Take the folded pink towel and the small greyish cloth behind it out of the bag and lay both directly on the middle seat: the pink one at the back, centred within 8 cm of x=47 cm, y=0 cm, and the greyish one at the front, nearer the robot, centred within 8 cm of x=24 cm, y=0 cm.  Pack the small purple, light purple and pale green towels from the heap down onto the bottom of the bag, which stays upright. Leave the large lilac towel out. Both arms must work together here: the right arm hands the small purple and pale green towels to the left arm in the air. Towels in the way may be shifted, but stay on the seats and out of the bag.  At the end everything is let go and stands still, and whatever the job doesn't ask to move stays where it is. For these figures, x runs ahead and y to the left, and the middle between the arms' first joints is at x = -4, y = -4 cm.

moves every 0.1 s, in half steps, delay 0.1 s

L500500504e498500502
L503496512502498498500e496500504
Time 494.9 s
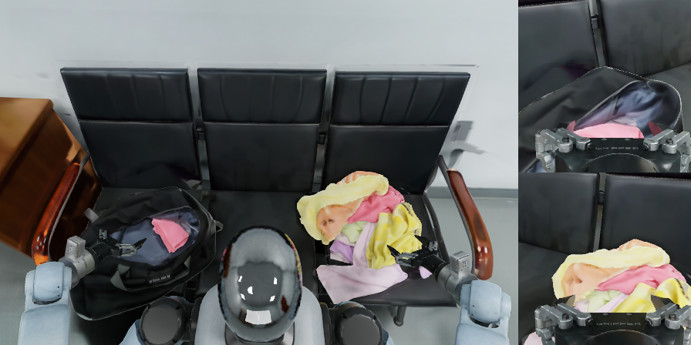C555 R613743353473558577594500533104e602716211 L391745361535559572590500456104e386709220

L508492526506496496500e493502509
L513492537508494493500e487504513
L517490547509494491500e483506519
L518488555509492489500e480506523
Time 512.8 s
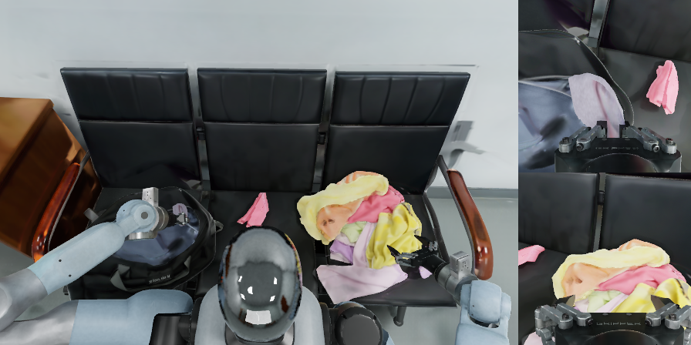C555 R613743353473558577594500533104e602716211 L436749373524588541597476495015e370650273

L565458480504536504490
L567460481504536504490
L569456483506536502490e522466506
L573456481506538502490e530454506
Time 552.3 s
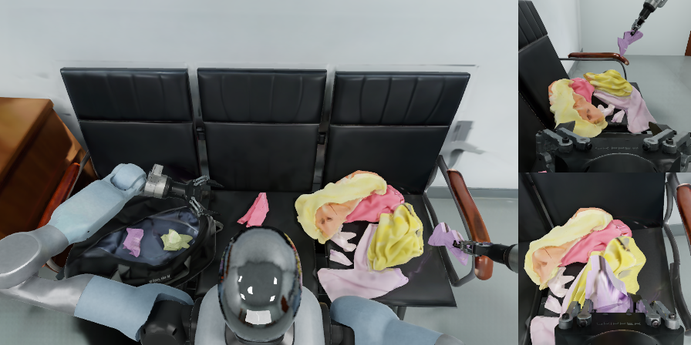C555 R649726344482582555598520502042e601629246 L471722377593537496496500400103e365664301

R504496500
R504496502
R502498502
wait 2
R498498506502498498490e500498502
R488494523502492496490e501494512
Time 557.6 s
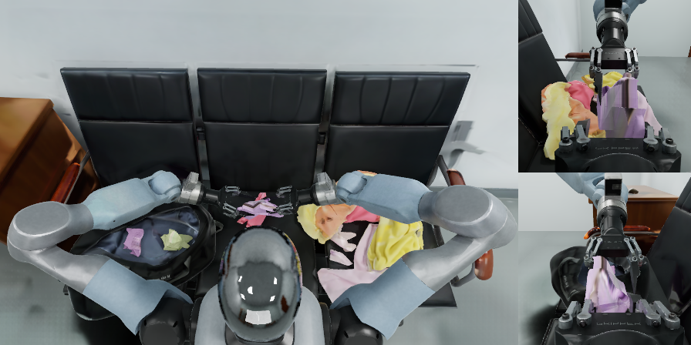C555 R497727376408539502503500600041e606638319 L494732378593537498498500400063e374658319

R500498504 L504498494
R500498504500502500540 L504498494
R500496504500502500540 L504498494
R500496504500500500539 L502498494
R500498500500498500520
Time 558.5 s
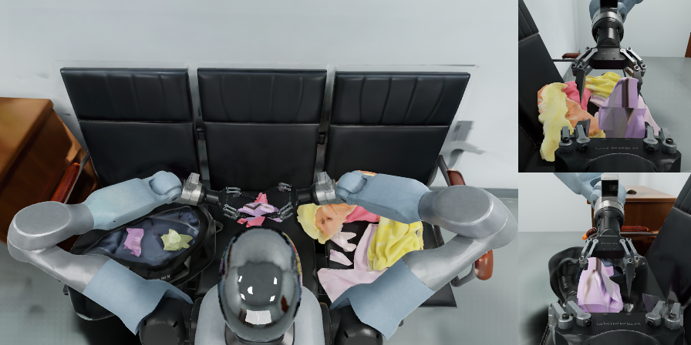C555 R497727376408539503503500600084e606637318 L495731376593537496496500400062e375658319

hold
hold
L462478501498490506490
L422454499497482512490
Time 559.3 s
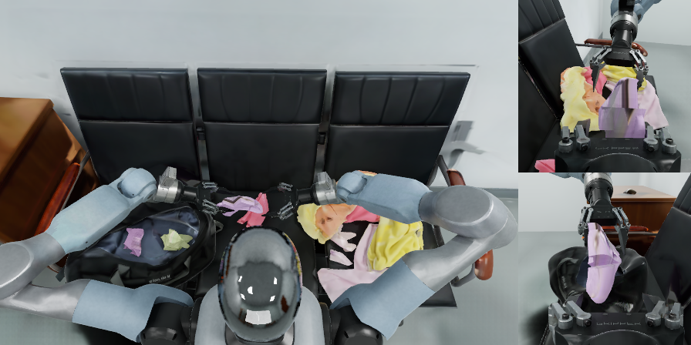C555 R497727376408539503504500600084e606637318 L474721376587549510513496401062e365663294

L410432500501478514490
L408432500499478514490
L406434500499478514490
L402436503499476516490e543406419
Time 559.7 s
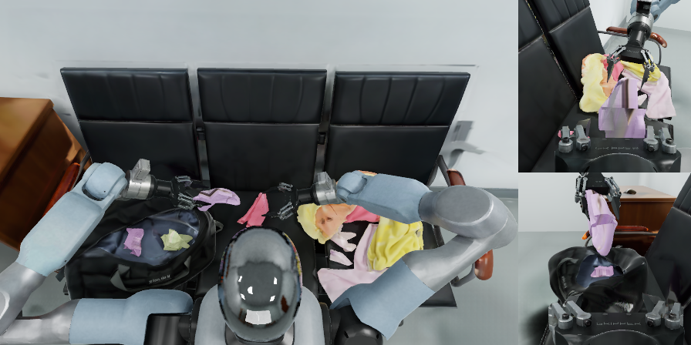C555 R497727376408539503504500600084e606637318 L454707376577559523530497405062e364665275

L402440501499476516490e555398424
L398442501499476516490
L440466500499486508490
L478486502500494504490e515478489
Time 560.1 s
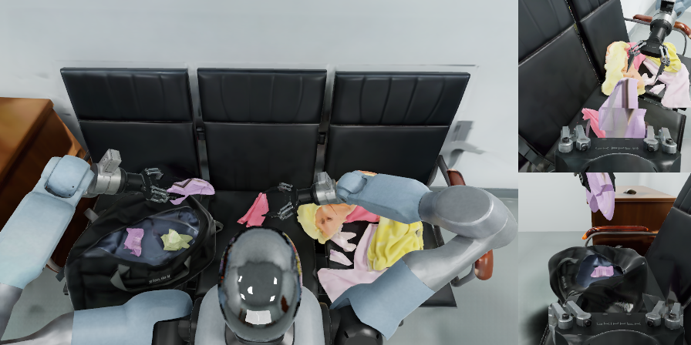C555 R497727376408539503504500600084e606637318 L436696376567566533544500410062e371652263

Le508486499
L500504498
L502506500
L502506500
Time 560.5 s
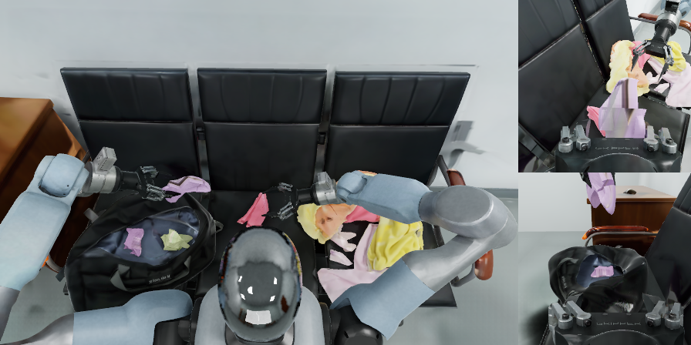C555 R497727376408539503504500600084e606637318 L436696376567567533544501410062e372650262

hold
hold
hold
L494504502e498502500
L479516509498494500490e498506496
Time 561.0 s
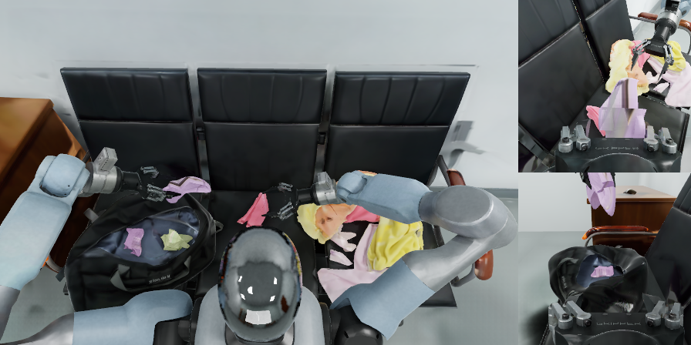C555 R497727376408539503504500600084e606637318 L436697376567567533544500410062e372651262

L455534517498484500490e495512490
L434552525498476502490e495520482
L419568524498474502490e493526478
L409584520496470502490e490530477
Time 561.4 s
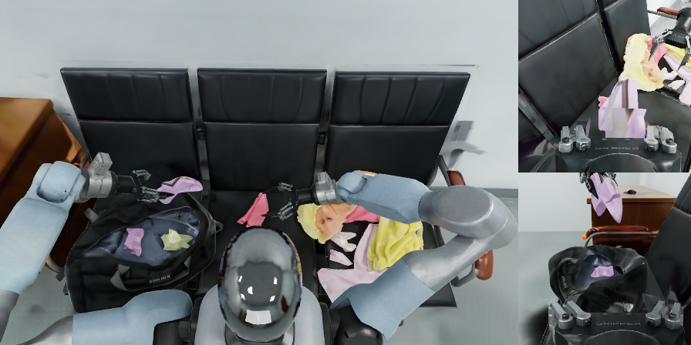C555 R497727376408539503504500600084e606637318 L424707380560568541556500417062e371654259

L401600515494468504490e490536477
L398612507494466504490e490538477
L402620499492468505490e490540477
L409628488490470505490e489542481
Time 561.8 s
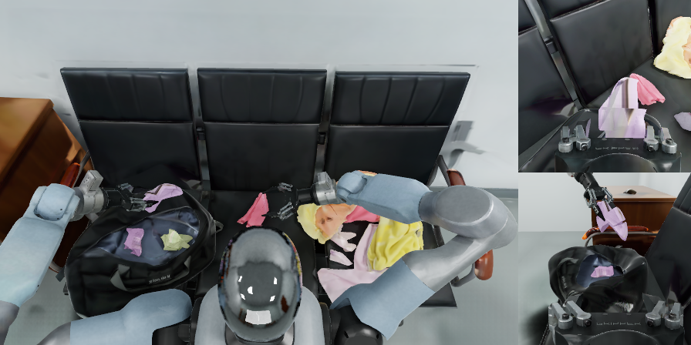C555 R497727376408539503504500600084e606637318 L403729383546573551574500433062e369661255

L419630482490472505490e489542485
L432628475488474505490e491542487
L446622470488478507490e491540491
L458610469490484507490e491536493
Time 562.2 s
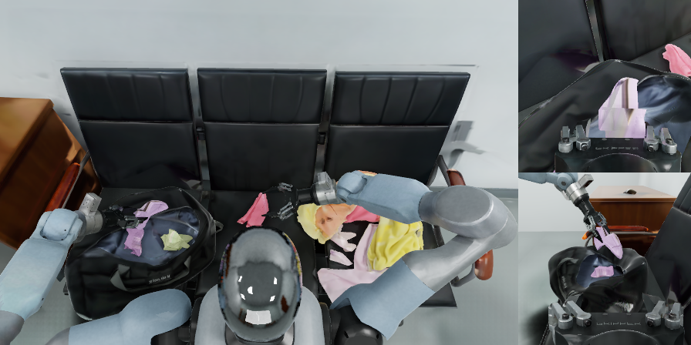C555 R497727376408539503504500600084e606637318 L387756378532579553586499448062e367668253

L470596468490488505490e494530494
L478578473492490505490e494526496
L485556481494492504490e496520496
L493532488e498512498
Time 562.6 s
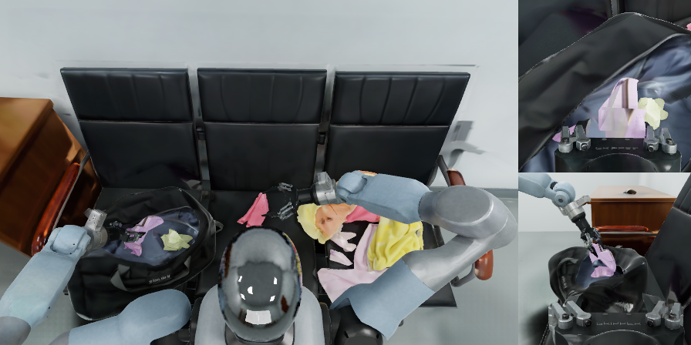C555 R497727376408539503504500600084e606637318 L382772373525583550589500455062e366673252

L500512496e500504498
hold
hold
hold
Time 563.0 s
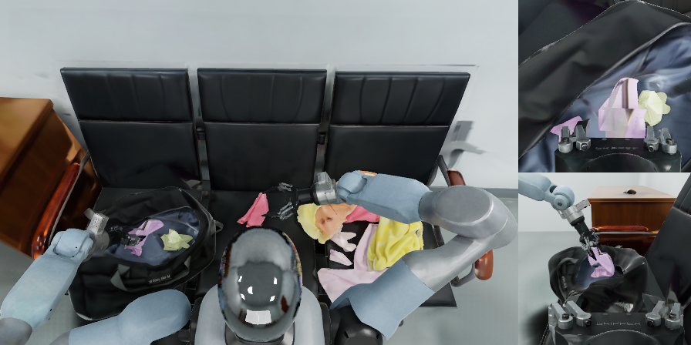C555 R497727376408539503504500600084e606637318 L382774372525583550590500456062e365675253

hold
L502528506
L507558512498500500490
L511576507494500500490
L504550504
L500552494
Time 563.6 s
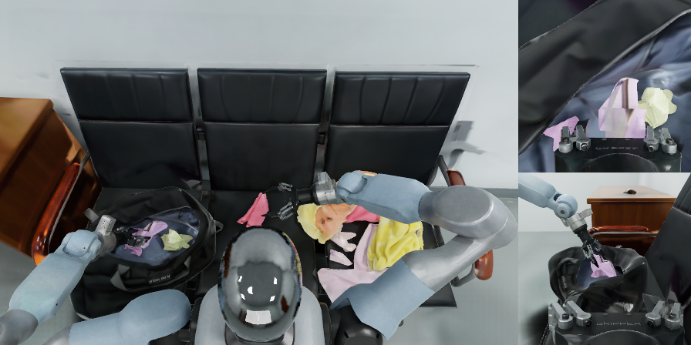C555 R497727376408539503504500600084e606637318 L384785374525584549589499455062e363677258

L495564492
L499582484494498500490
L497550490
L497524488496500500530
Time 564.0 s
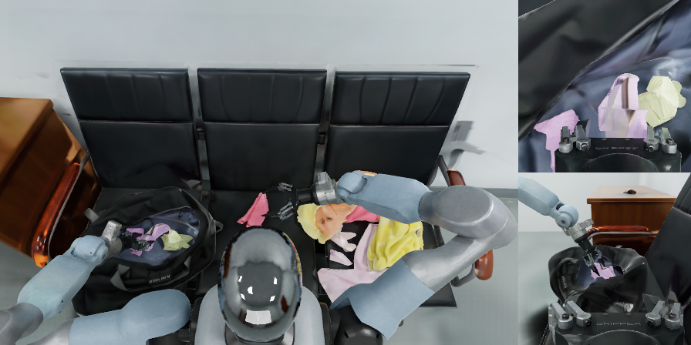C555 R497727376408539503504500600084e606637318 L383795374524584549590500456062e362679263

L497508490498500500531
L497506490498500500527
L498502496498500500510
L498500496
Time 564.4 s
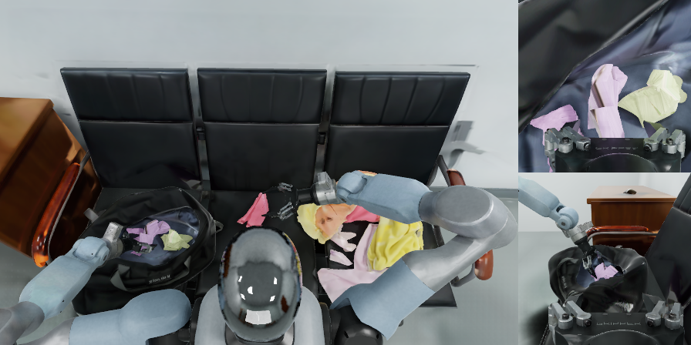C555 R497727376408539503504500600084e606637318 L383796373524584548590500456091e361679263

hold
L493458490
L489416483
L487390489
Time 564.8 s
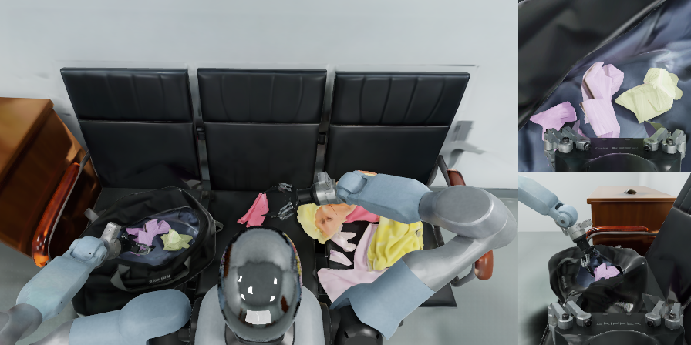C555 R497727376408539503504500600084e606637318 L381789370524585547590499456091e363677259

L493390492e527458450
L494390494e525456460
L492392495
L492392497
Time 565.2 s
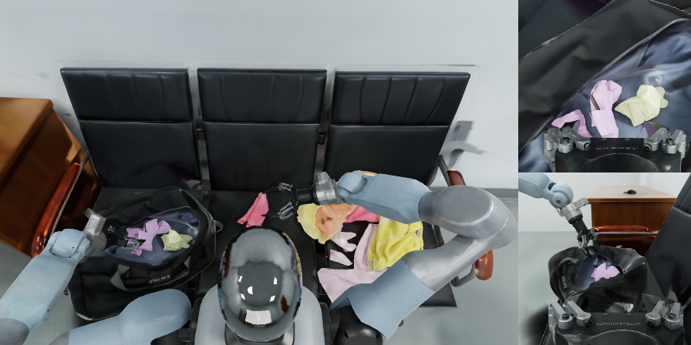C555 R497727376408539503504500600084e606637318 L380768368524585547590499456091e368669250

L492392499
L494432504e517462491
L496474506e510470503
L498504496
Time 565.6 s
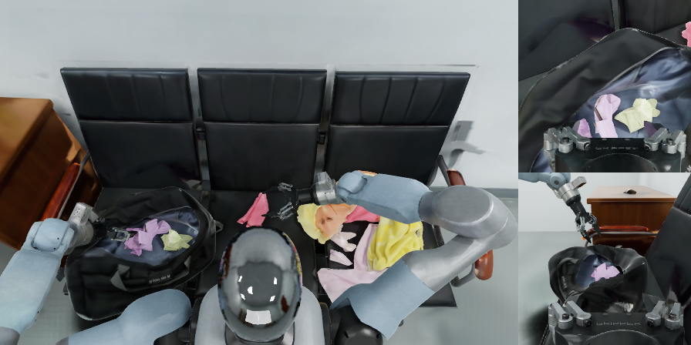C555 R497727376408539503504500600084e606637318 L379754368524584548590499456091e371665246

hold
hold
hold
hold
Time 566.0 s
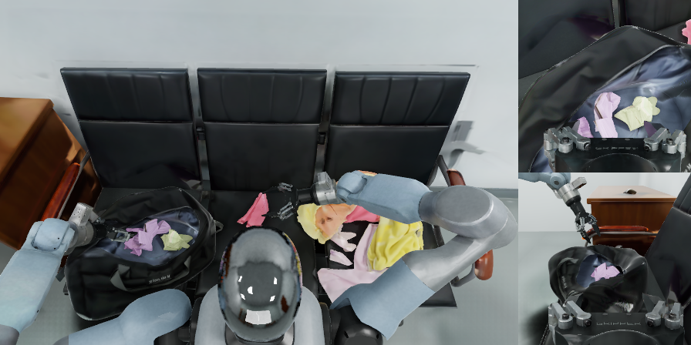C555 R497727376408539503504500600084e606637318 L379754368524584548590499456091e371664246

hold
hold
hold
hold
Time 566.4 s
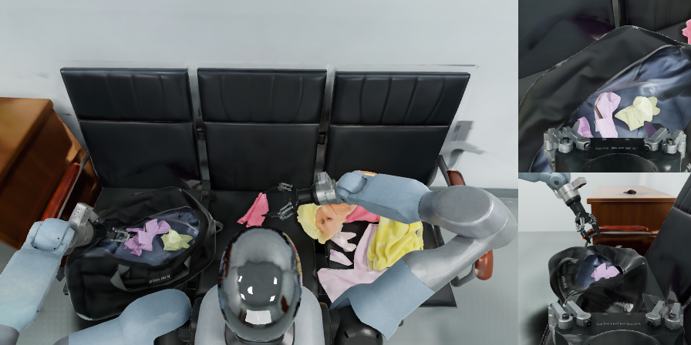C555 R497727376408539503504500600084e606637318 L379754368524584548590499456091e371664246

hold
hold
hold
hold
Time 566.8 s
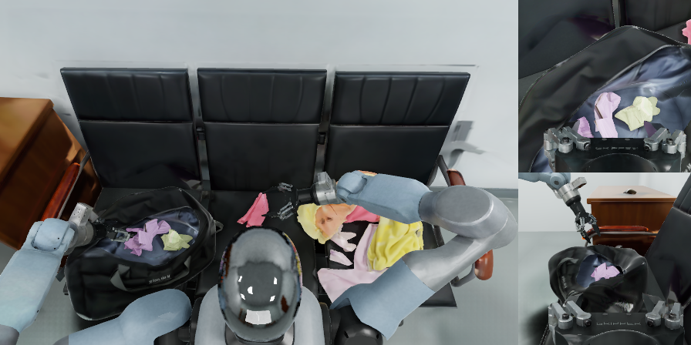C555 R497727376408539503504500600084e606637318 L379754368524584548590499456091e371664246

done
